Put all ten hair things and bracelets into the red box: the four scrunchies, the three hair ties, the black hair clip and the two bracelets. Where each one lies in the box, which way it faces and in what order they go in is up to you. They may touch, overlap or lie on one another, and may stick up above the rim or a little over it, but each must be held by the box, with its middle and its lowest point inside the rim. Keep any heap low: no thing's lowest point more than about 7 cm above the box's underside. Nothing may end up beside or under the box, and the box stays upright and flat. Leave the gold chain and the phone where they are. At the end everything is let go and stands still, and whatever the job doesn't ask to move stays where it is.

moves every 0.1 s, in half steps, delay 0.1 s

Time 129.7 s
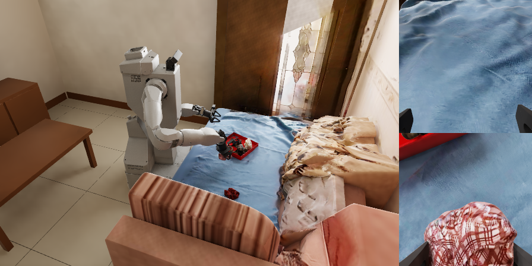C534 R553808626525595518555501416065e451726559 L550808758593534487485502401089e392800775 E500544

R531486564499460496500
R531484566499460496500
R533484566500462498500
R536482568500460498500
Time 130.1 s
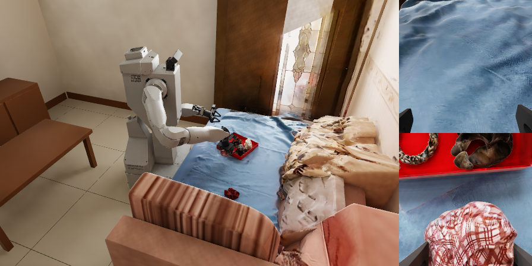C534 R556807637519595524575502434065e462726563 L550808758593534487485502401089e392800775 E500544

R536482570501460496500e561504530
R536482570501460496500e559512532
R532488570502460498500
R522502572498460502500
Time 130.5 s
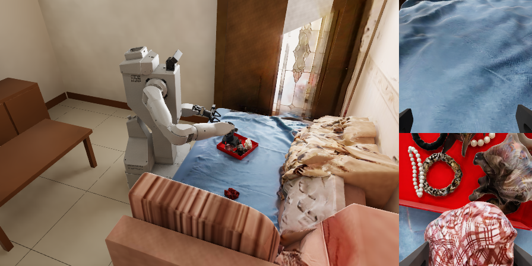C534 R563804650513595529591500458065e474725569 L550808758593534487485502401089e392800775 E500544

R526494575500460500500
R537480578501460496500e561518546
R541474577501460494500e557528551
R533490580502460498500
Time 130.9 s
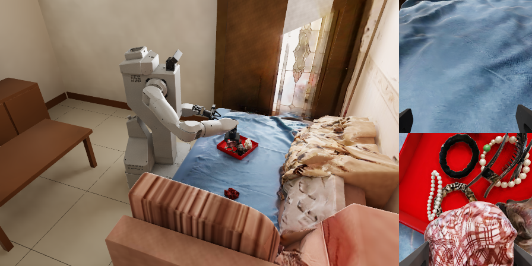C534 R570800663507595531599497484065e485726577 L550808758593534487485502401089e392800775 E500544

R503516554499474504500
R510508555500476502500e536526540
R522492560500470500500e539530549
R525492551502476498500
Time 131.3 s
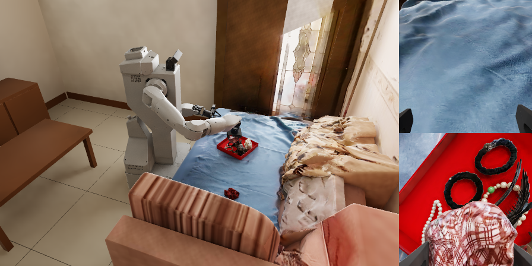C534 R572802673498595532600501505065e494729585 L550808758593534487486502401089e391800775 E500544

R513510563500476500500
R512510571500470502500
R518512558500474500500e536526556
R516520560502482498500e525542553
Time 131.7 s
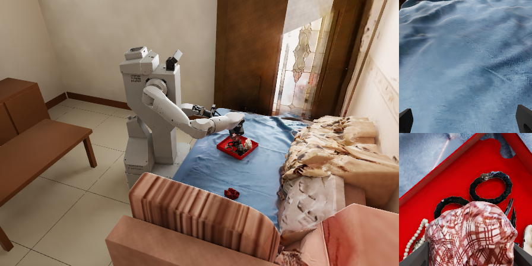C534 R575805684492595529597502522065e501733594 L550808758593534487485502401089e392800775 E500544

R510538559504490499500
R495564551500492502500
R492562531
R493540525
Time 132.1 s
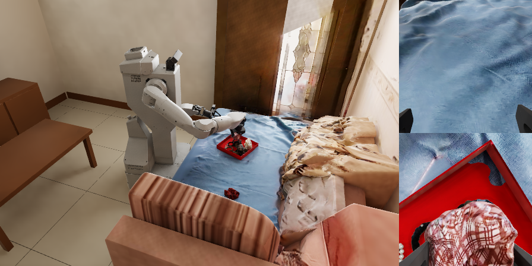C534 R576813692491595530596501527065e504739602 L550808758593534487485502401089e392800775 E500544

R498526516e496532517
R501522510e494532515
R499516510
R491522509
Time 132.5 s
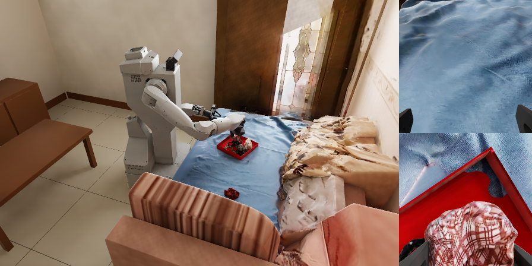C534 R577816695492595531596499527065e504744604 L550808758593534487485502401089e392800775 E500544

R493518507500498502517
R499508504500498502517
R502500502500500500511
hold
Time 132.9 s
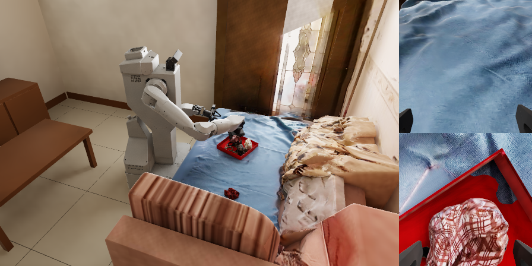C534 R576818695491595531596500528080e504745605 L550808758593534487485502401089e392800775 E500544

R502488500
R501480496
R503468490e497496490
R502460488e496492488
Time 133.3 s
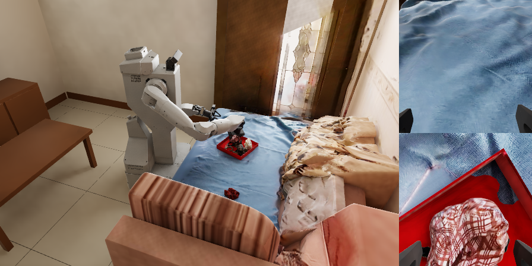C534 R575817696489595530596502529080e504744605 L550808758593534487485502401089e392800775 E500544

R507454481
R507460477
R505462475
R502464473
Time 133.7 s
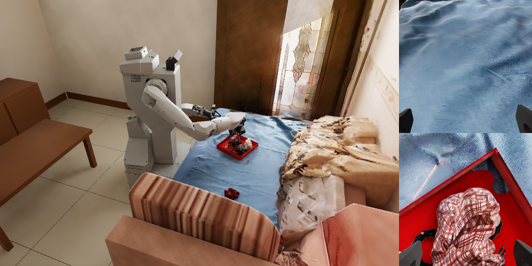C534 R576810692490595530596501528081e503742602 L550808758593534487485502401089e392800775 E500544

R502476482
R505488489
R502496498
hold
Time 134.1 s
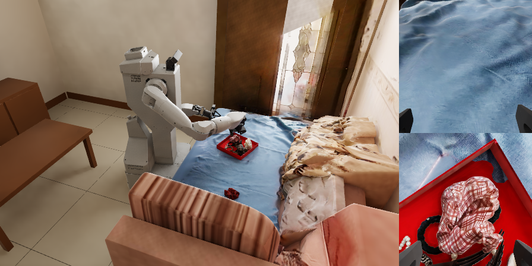C534 R576807690491595530596501528081e502740600 L550808758593534487485502401089e392800775 E500544

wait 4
R499482496
R499468490
R495466462500504500500
R495472436500510498500
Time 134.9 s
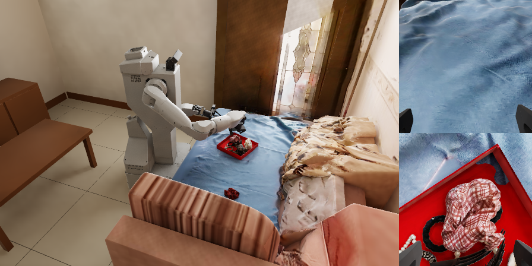C534 R575802689490595531596500528081e501739597 L550808758593534487485502401089e391800775 E500544

R491486416498516500500
R488496413498518500500
R487500419500516500500
R485502421500516500500
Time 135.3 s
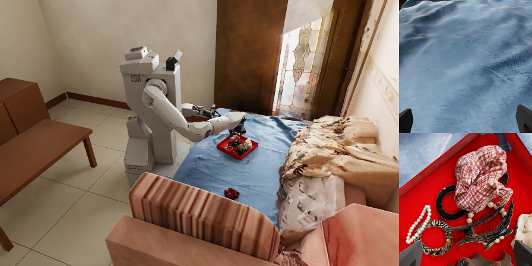C534 R573799674494595531598500519081e494736588 L550808758593534487486502401089e391800775 E500544

R487500421500518500500
R483506420500518502500e446510457
R483508420500520502500e444512459
R481512418498520502500
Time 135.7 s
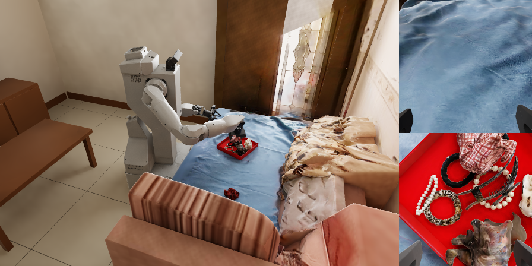C534 R573797660499595533600499507081e485736580 L550808758593534487486502401089e391800775 E500544

R479512418498520502500
R481508420500520502500
R483508420500520502500
R485504419498520500500
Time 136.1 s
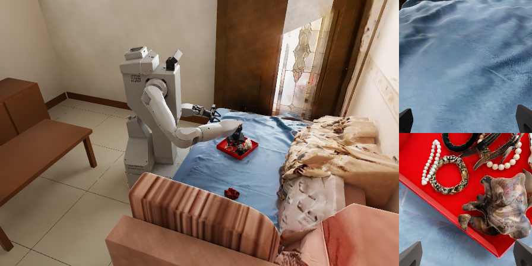C534 R569798645501595532600500494081e476735573 L550808758593534487486502401089e391800775 E500544

R485504419498522500500
R481504422500522502500
R483506420500522502500e446504475
R483508420500522500500e446504477
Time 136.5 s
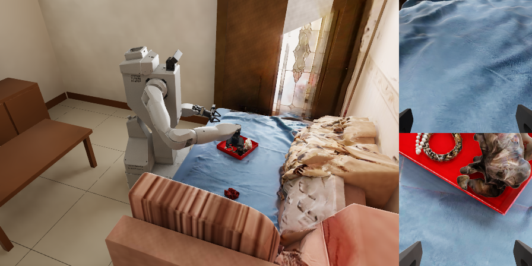C534 R567797631506595532598500480081e467734567 L550808758593534487486502401089e391800775 E500544

R479512420498522502505
R475514421499520504505
R479508422500520502500
R483508420500522500500
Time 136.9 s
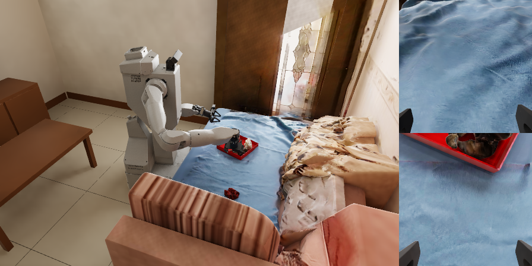C534 R564798618510595531595501468085e458732563 L550808758593534487486502401089e391800775 E500544

R483506418498524500500
R481506418498522502500
R481506418498522502500
R485506415498522502500
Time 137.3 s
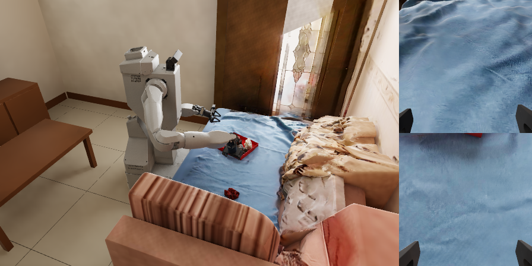C534 R561798604515595529589500454085e450730560 L550808758593534487486502401089e391800775 E500544

R483506418500522502500
R483506418500522500500
R481506418498522502500
R481506416498522502500
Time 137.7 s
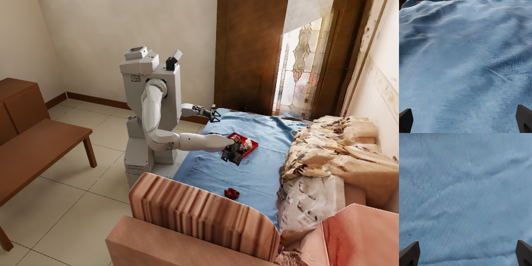C534 R559798589518595527582501442085e444728557 L550808758593534487486502401089e391800775 E500544

R485504417498520500500
R483504418498520500500e469498494
R481506418500520502500e471500496
R477512418500520502500
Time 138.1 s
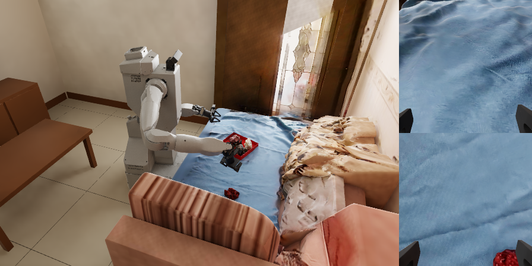C534 R558795575524594524574499432085e438726556 L550808758593534487486502401089e391800775 E500544

R475518417499518504500
R477512418499518504500
R483506420500518502505
R483506422500516500505
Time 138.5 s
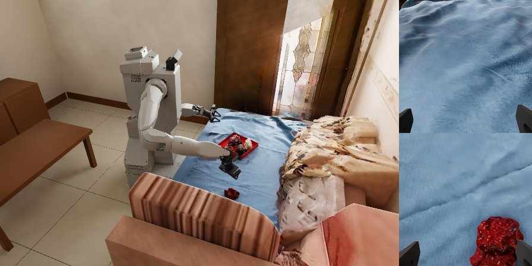C534 R554798560524595522565501424086e435725555 L550808758593534487486502401089e391800775 E500544

R487506447498510500500
R490508455498508500500
R492512457500508502500
R492512457500508502500
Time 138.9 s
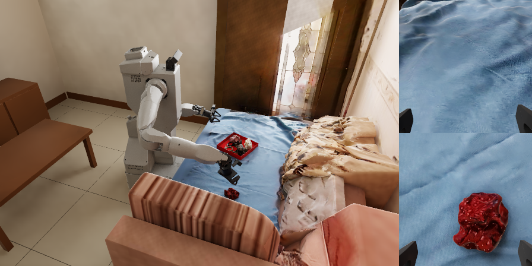C534 R552798550526595519560500420089e433724555 L550808758593534487486502401089e391800775 E500544

R493512465500508500500
R496518482
R497524490
R499524492
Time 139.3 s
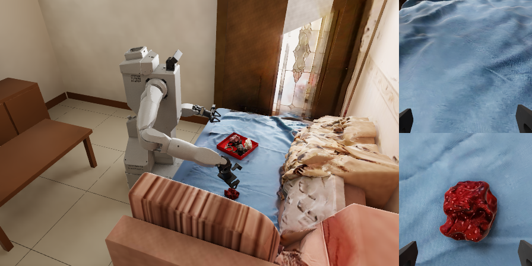C534 R552800545527595519557500418089e433725555 L550808758593534487486502401089e391800775 E500544

R501522492
R503522496
R501522496
R501522494
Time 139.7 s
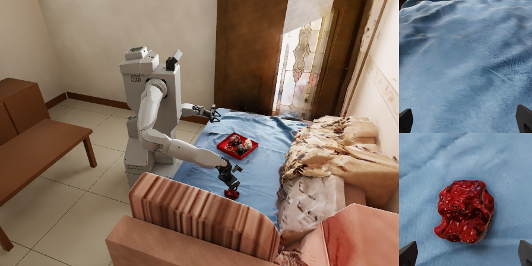C534 R553802544527594519557500418089e434726555 L550808758593534487486502401089e391800775 E500544

R499518494
R497514496
R498510500
R498508498
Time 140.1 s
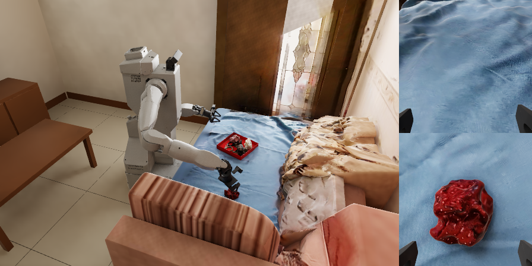C534 R553804543527594519557500418089e435726556 L550808758593534487486502401089e391800775 E500544

R498508500
R498508498
R498508498
R498508498
R498508500
R498508500
R498506500
R498504498
R498504498
R498504500
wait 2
R503518504498504502500
R505536507498508502500
R506548513500512502500
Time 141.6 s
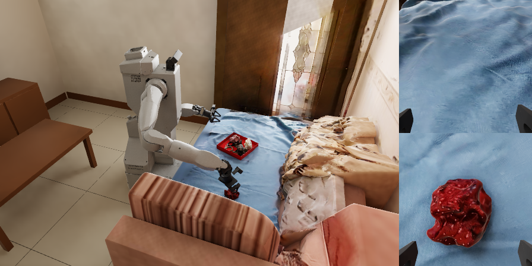C534 R554806543528595517555499416089e436728556 L550808758593534487486502401089e391800775 E500544

R504552516502512502500
R506552511500514502500
R507550509500514502500
R506544511502508502500
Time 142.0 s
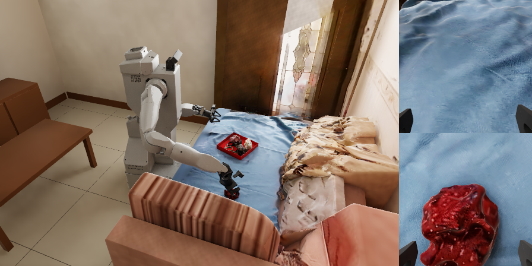C534 R555816545528595514547499412089e438731557 L550808758593534487486502401089e391800775 E500544

R506538511502504502500
R507526505
R504522503
R504516503500502500495
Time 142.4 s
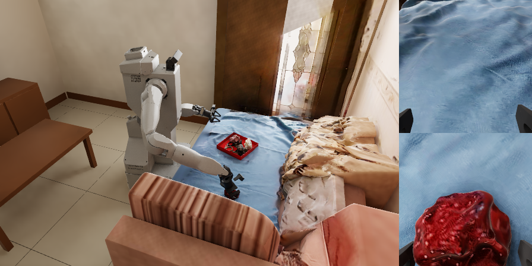C534 R556822546528595514545500411089e440735558 L550808758593534487486502401089e391800775 E500544

R504512501500500500495
R502508502500500502490
R502502500500500500490
R500500500500500500490
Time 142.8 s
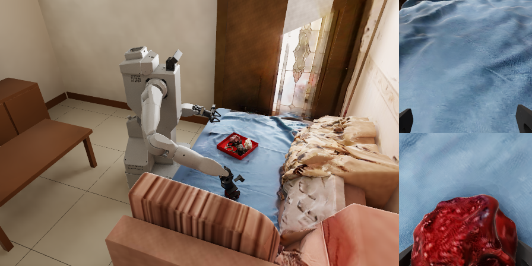C534 R557823546528595514545500410076e441736559 L550808758593534487486502401089e391800775 E500544

R500500500500500500490
R500498500500500500490
R500498500500500500490
R500498500500500500495
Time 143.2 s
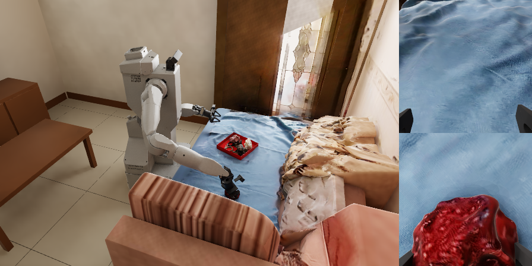C534 R557823546528595514545500410072e441736559 L550808758593534487486502401089e391800775 E500544

R500498498500500500495
R500486498500500500495
R500472498500500500505
R499452510
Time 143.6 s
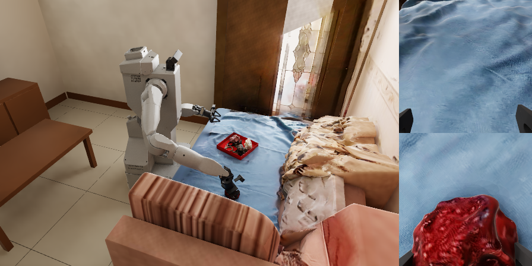C534 R556823547527595514545500411072e440735559 L550808758593534487486502401089e391800775 E500544

R499438522
R502452514
R506472501
R502494498
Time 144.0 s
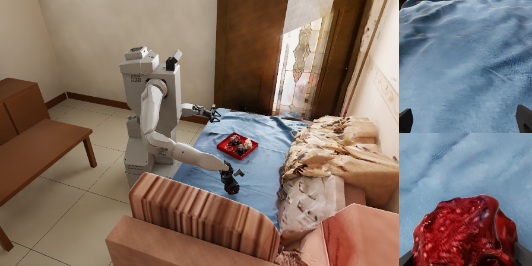C534 R557815551528595515546500411072e439732558 L550808758593534487486502401089e391800775 E500544

hold
hold
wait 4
R500498516
R501498534
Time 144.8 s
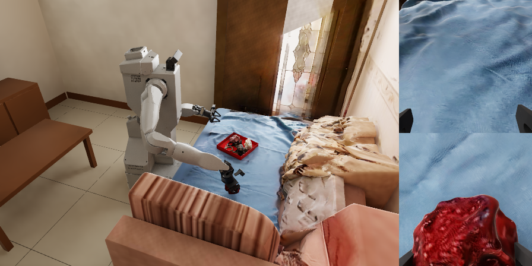C534 R557815551528595514545500411072e439732558 L550808758593534487486502401089e391800775 E500544

R500500557500496500500
R500500575502492500500
R498500577502492500500
R500500577500494500500
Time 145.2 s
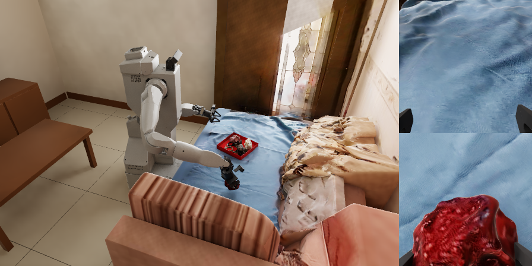C534 R557815563527595515548500412072e438732558 L550808758593534487486502401089e391800775 E500544

R500498577500494500500
R500500579502492502500
R500500579502492502500
R502500578500492500500
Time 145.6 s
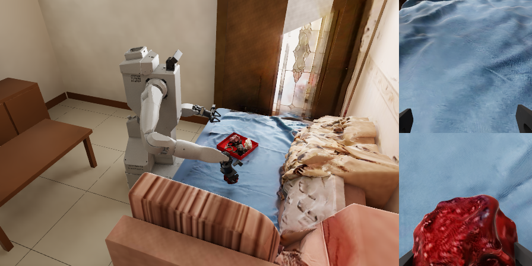C534 R557814575526595515550500414072e438733558 L550808758593534487486502401089e391800775 E500544

R501500585502490500500
R501502585502490500500
R501502581500492500500
R501500585502492500500
